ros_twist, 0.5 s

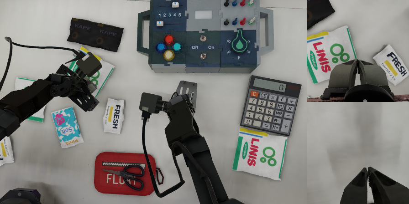R 353 -179 81, 12 -3 -99, 98 -18 12, 0. L 411 106 71, 16 -19 -97, -71 -70 2, 0. Camera 297 -187 860, 9 13 -99, 4 -99 -13

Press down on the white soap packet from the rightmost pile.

right_twist: {linear: {x: 0.016, y: -0.108, z: -0.001}, angular: {x: -0.02, y: -0.07, z: 0.00}}
right_gripper: {position: 0.000}
left_twist: {linear: {x: -0.107, y: -0.046, z: -0.009}, angular: {x: 0.07, y: 0.08, z: 0.01}}
left_gripper: {position: 0.000}
